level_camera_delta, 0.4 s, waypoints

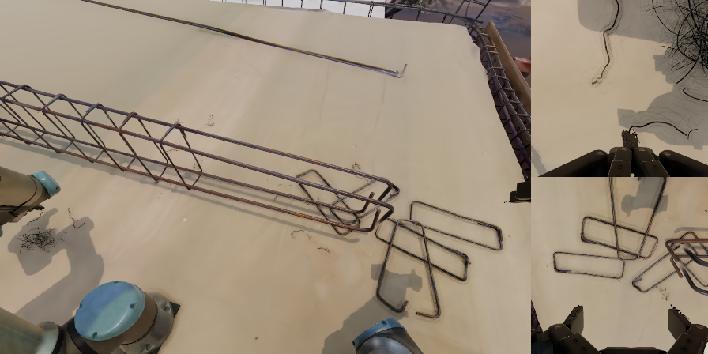R 498 382 239, 12 88 46, -96 -1 27, 87. L -801 744 451, -9 91 40, -55 29 -78, 1. Camera 800, 0 79 62, 100 0 0

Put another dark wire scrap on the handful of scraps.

L495502495500499499499
